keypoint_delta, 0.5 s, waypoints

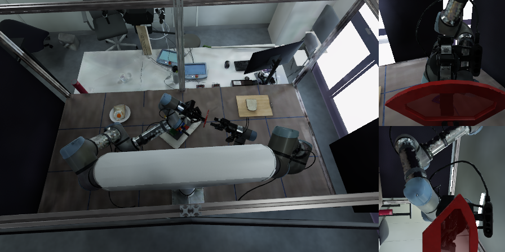R 157 1179 582, -94 -21 28, 20 -98 -7, 87. L 95 1188 599, 84 49 -24, -28 1 -96, 8. Camera 1651, 0 91 42, 100 0 0

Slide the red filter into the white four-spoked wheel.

R503500500499504499501496498 L499369501503499507499500491
